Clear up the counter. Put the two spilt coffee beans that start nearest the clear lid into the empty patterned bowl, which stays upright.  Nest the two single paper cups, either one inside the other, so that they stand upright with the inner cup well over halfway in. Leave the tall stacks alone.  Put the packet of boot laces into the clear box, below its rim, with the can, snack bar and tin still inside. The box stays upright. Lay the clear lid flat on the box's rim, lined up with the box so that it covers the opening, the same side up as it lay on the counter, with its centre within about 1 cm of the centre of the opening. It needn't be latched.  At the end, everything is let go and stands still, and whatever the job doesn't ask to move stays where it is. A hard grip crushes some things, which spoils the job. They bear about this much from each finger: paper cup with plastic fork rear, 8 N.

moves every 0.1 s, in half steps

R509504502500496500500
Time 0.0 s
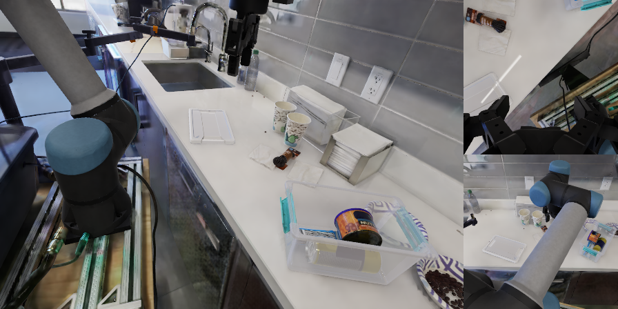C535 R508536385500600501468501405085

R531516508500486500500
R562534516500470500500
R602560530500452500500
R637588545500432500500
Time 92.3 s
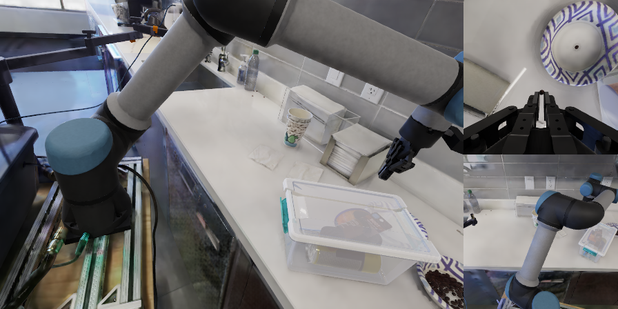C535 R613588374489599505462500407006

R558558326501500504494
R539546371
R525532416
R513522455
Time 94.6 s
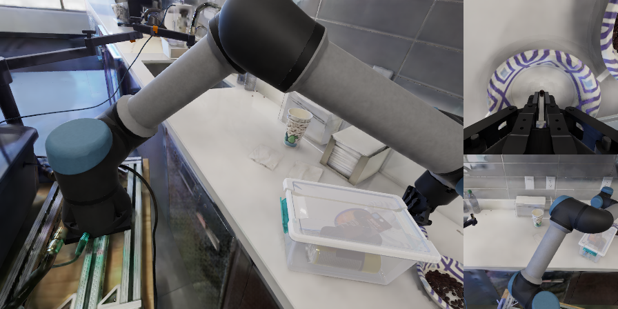C535 R620610351487599505462500407006

R498504499
hold
hold
hold
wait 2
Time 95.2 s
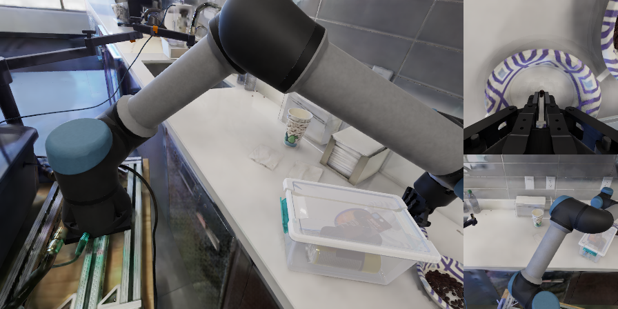C535 R620611351487599505462500407006

R502496499500500500529
R502496499500500500529
R502472499500500500529
R502448499500500500529
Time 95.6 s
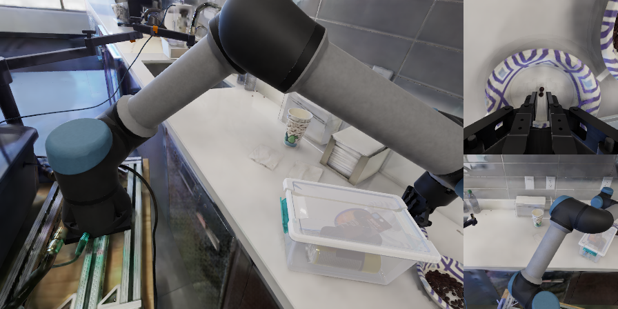C535 R620610351486599505462500407021

R502410499499500498522
R502376499499500498507
R502350499
R502334499
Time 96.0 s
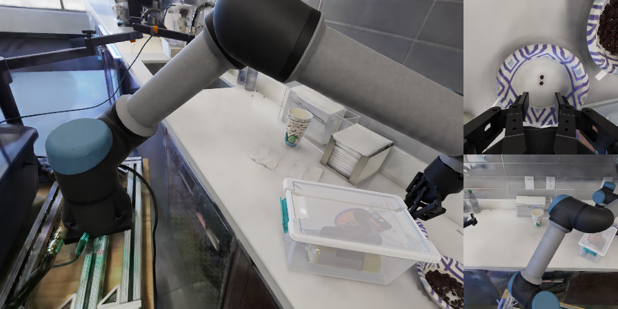C535 R620599351486599505462500407035

R500344500
R500356500
R500394500
R500426500
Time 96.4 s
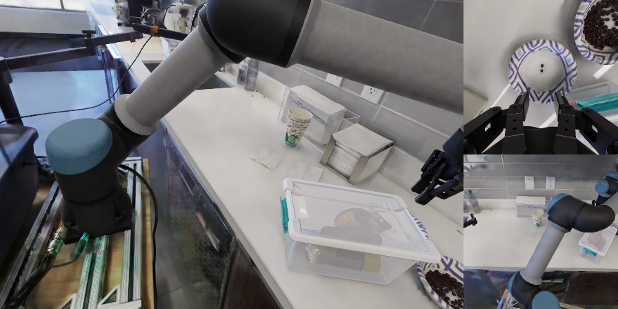C535 R620583351486599505462500407035

R501454502
R501472502
R501484502
R500492500
